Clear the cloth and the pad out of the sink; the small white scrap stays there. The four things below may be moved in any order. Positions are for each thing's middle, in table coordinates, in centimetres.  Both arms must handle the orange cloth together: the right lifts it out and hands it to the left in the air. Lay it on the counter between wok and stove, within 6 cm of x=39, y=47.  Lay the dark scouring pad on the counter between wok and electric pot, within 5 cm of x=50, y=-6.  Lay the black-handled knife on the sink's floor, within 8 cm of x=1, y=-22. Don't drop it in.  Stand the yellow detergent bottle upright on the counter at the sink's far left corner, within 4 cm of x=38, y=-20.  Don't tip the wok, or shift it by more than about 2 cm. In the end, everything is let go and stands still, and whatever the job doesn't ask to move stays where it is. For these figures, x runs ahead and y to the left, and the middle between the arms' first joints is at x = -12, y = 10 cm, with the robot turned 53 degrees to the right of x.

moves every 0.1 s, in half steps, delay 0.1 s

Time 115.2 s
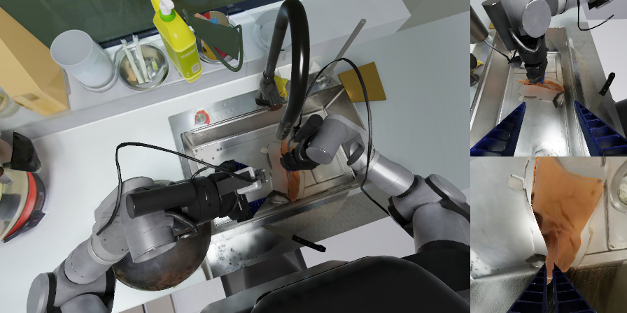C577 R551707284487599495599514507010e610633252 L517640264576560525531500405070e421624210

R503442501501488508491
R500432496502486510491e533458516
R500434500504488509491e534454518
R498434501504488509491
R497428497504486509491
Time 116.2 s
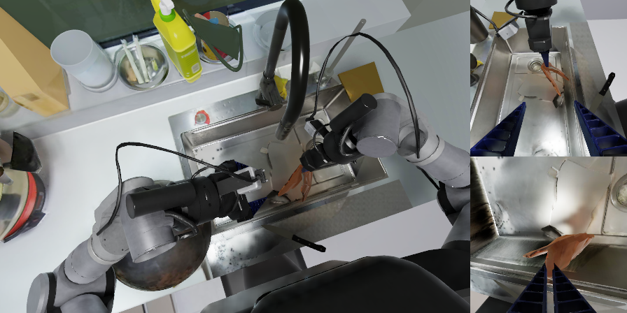C577 R553674278472595490592530527009e625613255 L517640264576560525531500405070e421624210

R501436482499496513491
R501446488500498511491e526458490
R500448489500500511491e526456489
R501448487500500511491
R500454489501500508491
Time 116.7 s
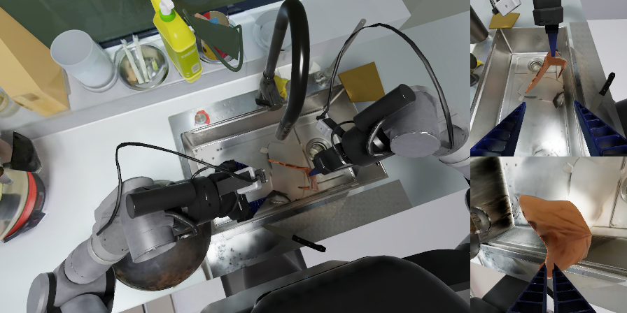C577 R554660273463592487588540527009e631605252 L517640264576560525531500405070e421624210

R499468494501500506491
R500472496
R500474496
R499476498502500504491
R498486501
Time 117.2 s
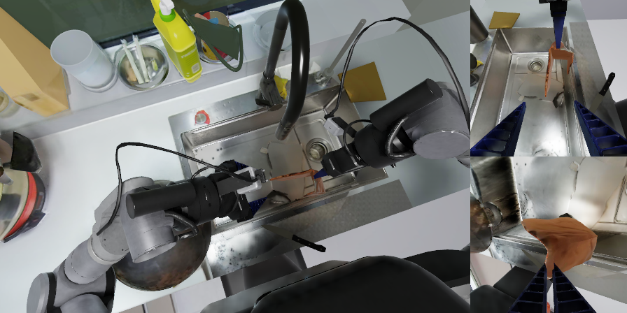C577 R554652270459590486586543527009e634601250 L517640264576560525531500405070e421624210

R499488503e504480500
R498486501e505476502
R500488500
R498488501
R498486501
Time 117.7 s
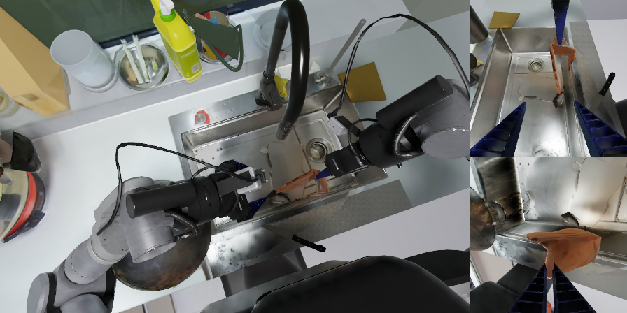C577 R555650270458590486586544527009e635598249 L517640264576560525531500405070e421624210

R498486501
R497490503
R497494503
R497494503
R497496503
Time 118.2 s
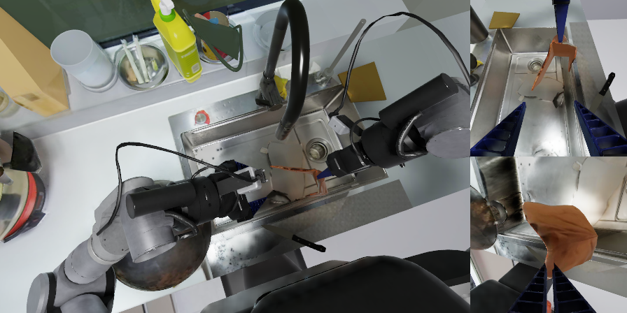C577 R555648269458590486586544527009e635597249 L517640264576560525531500405070e421624210

R497496503
R497496503
R497496503
R497496503
R497496503
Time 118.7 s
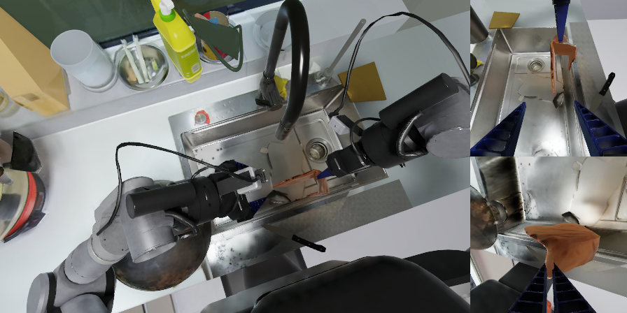C577 R555648269458590486586544527009e635597249 L517640264576560525531500405070e421624210

R499498503
hold
hold
hold
hold
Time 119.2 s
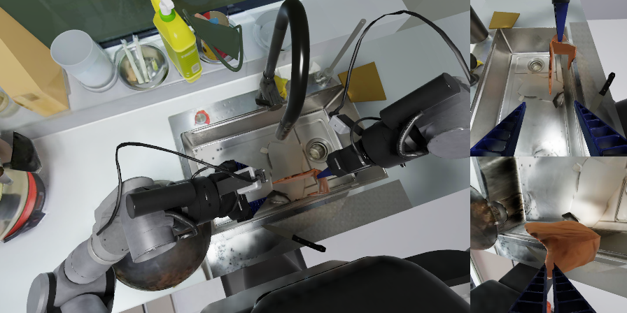C577 R554648270458590486586544527009e635597250 L517640264576560525531500405070e421624210

hold
hold
hold
hold
hold
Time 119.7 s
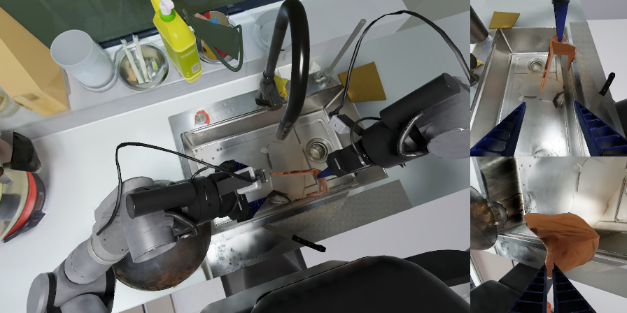C577 R554648270458590487586544527009e635597249 L517640264576560525531500405070e421625210

hold
L523518507
L545534513
L554542513
L553542516
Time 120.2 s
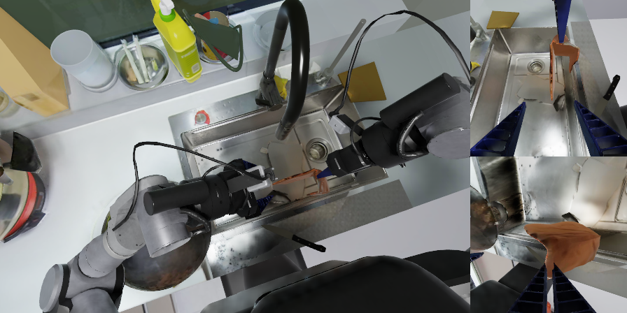C577 R554648270458590487586544527009e635597249 L523645266576561525531501405070e425628213

L553542516
L555542515
L532526508
L525522506
L530526513
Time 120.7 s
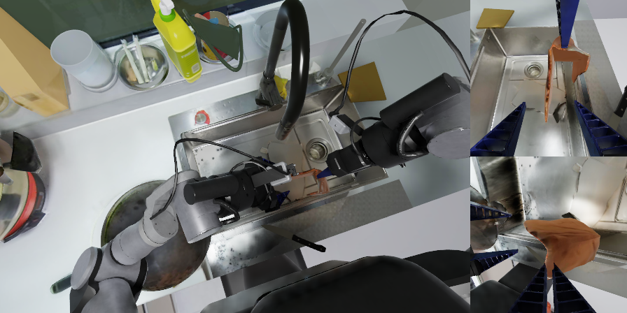C577 R554648270458590487586544527009e635597249 L535654270576561525531500405070e435633217

L533526509
L518514505
L515512504
L517514508
L516514506
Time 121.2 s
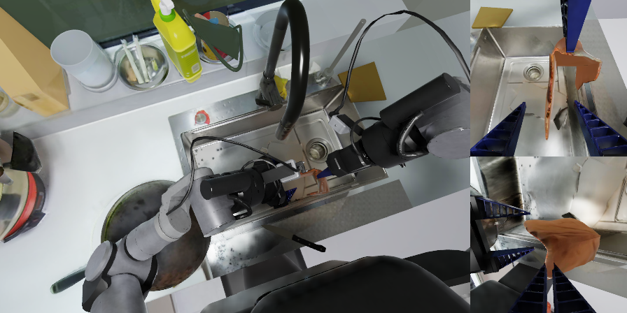C577 R554648270458590487586544527009e635597249 L541659272576560525531500405070e440636218

L513512505
L512510503
L511508504
L511508504
L511510504
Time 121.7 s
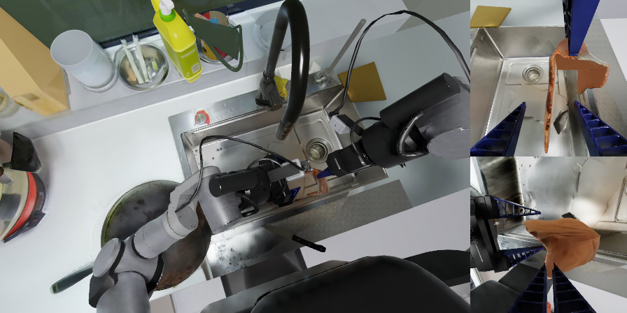C577 R554648270458590487586544527009e635597249 L544661273576561525531500405070e442637219

L506506504
L501502502500502500460
L501500502500502500460
L499500503500500500460
L501500502500500500464
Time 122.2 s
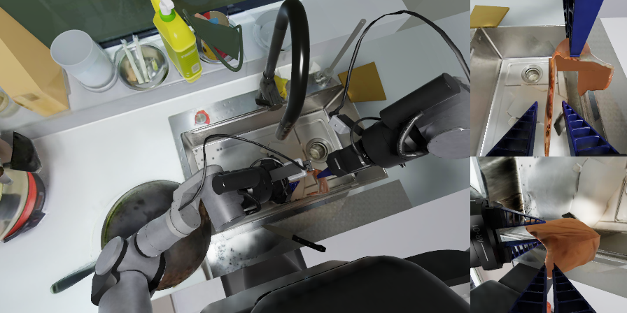C577 R554648270458590487586544527009e635597249 L545662273576561524530500405030e444637219

L500500500500500500476
L500500500500500500491
L498500501500500500491
L498500501500500500491
hold
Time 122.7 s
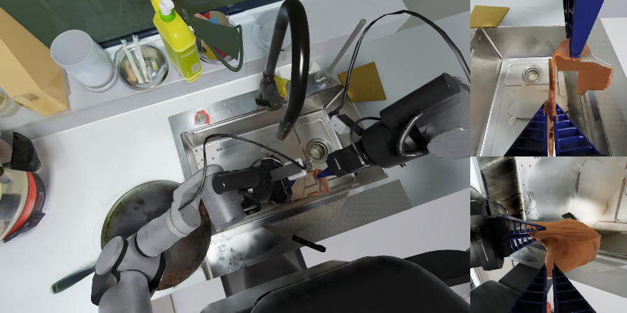C577 R554648270458590487586544527009e635597249 L546662273576561524530500405009e444637219

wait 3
R500500500500500500536
R500500500500500500536
R500500500500500500527
R500500500500500500508
hold
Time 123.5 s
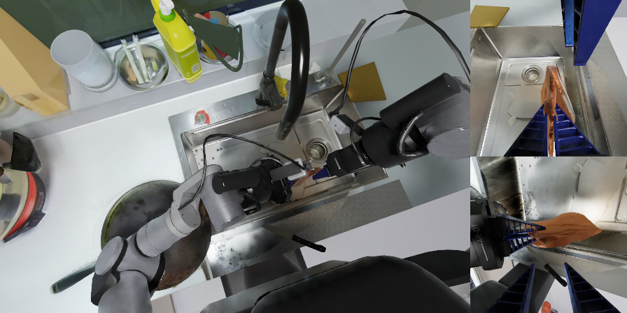C577 R554648270458590487586544527044e635597249 L545662273576561524530500405009e443637219

hold
hold
L475484498501494497491
L450468496502490495491
L440462494502490495491
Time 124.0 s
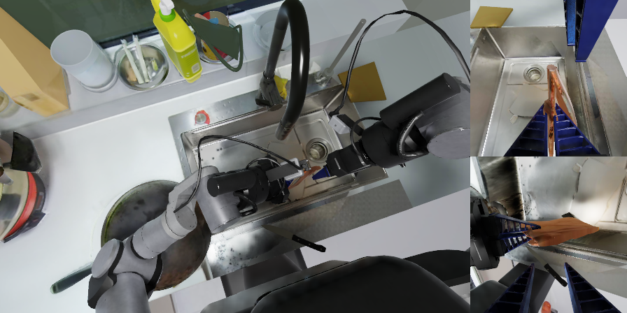C577 R554648270458590487586544527044e635597249 L542660273576560526533500405009e441636218

L461474496501494497491
L461474496501494497491
L449468494502492495491
L439464497502488495491
L461474496501492497491
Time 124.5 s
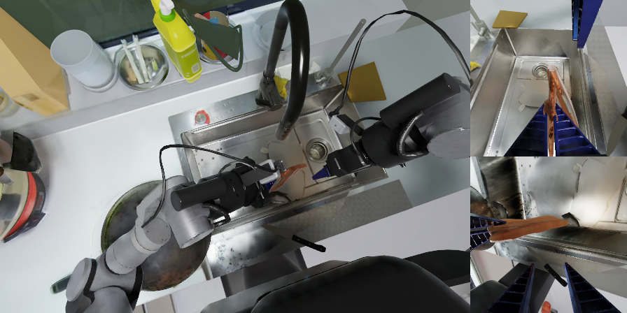C577 R554648270458590487586544527044e635597249 L528652272576557533540500408009e431634210

Re503488501 L462474498501492497491
Re503488501 L447468495501490497491
L437464497501488497491
L458474499501492497491
L457476502502492499491
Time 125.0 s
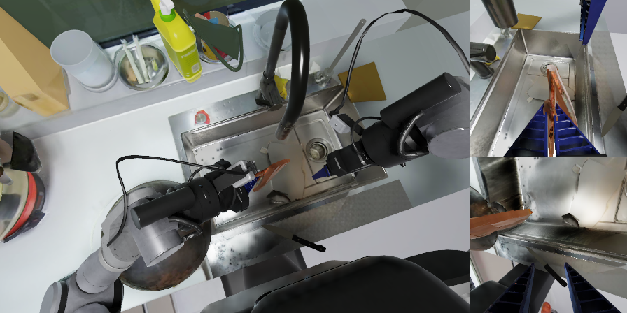C577 R554647270458590487586544527044e635595249 L515644271574555540547500412009e422630202

L445470500499488498491
L437466502500486500491
L458478499500492500491
L458478499500490500491
L444472501500486500491
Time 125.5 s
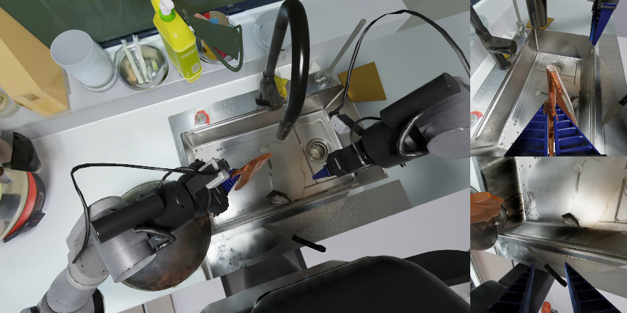C577 R554648270458590487586544527044e635596249 L503637272570554546555500416009e416625196

L435468503500486500491
L457480502500490500491
L455480503501490502491
L443474499498488501491
L434468504498484501491
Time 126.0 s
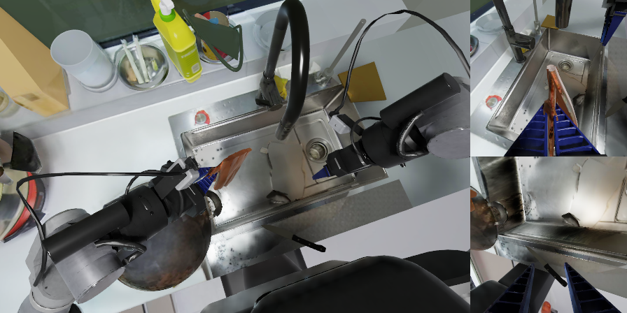C577 R554648270458590487586544527044e635596249 L489630272565554553563500423009e411619188

L453480503498488501491
L453482497498488501491
L441478491498486501491
L433474493499482503491
L453484497498488501491
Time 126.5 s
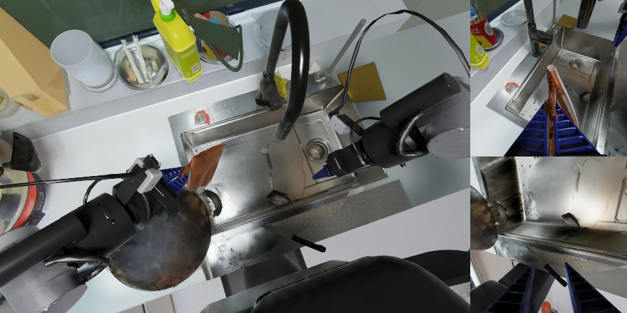C577 R554648270458590487586544527044e635596249 L475623271558555560572500431009e408614180

L454486490498488501491
L441486481498482501491
L434482475498480501491
L455490483498488501491
R498514501501496497500 L458494479498486501491
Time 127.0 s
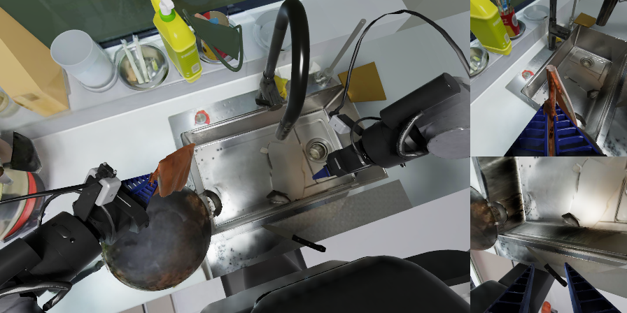C577 R554648270458590487586544527044e635596250 L461618267549557566581500441009e408612171

R498526501500492496500 L447494465496482500491
R498530501500490496500 L441492461496480502491
R499520503501494497500 L458494475498486501491
R499522503499494498495 L462498469497486499491
R500530504500490496495 L454502457497482499491
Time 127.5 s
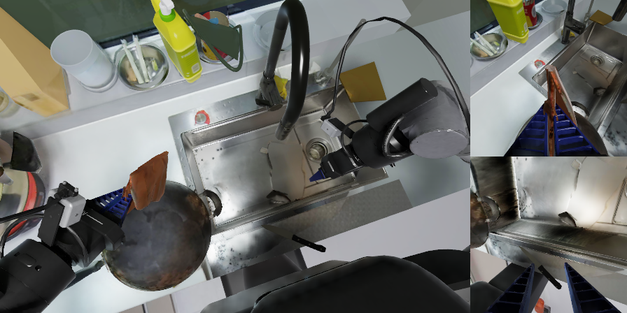C577 R554654270462591484585541533043e634598252 L448617259539559571588499453009e411614162

R499534503500490496500 L447502451496480502491
R496522502501492497500 L463502466496486502491
R498522501501492497500 L463500466498486501491
R499528503500492496500 L455502454497484499491
R499534503500490496500 L449502450496480500491
